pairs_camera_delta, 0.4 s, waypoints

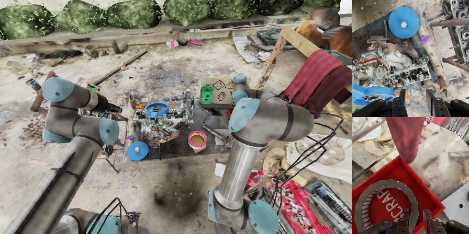R 444 -2 1081, 23 73 65, -60 63 -50, 25. L -291 -36 744, 20 15 97, -94 -26 24, 35. Camera 924, -2 -63 -77

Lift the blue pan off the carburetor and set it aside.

R: position x=-97 y=-75 z=-50 rotation rx=-4.7 ry=-15.4 rz=-8.2 grip=-1 | L: position x=+0 y=+0 z=+0 rotation rx=+0.1 ry=+0.0 rz=+0.0 grip=-1
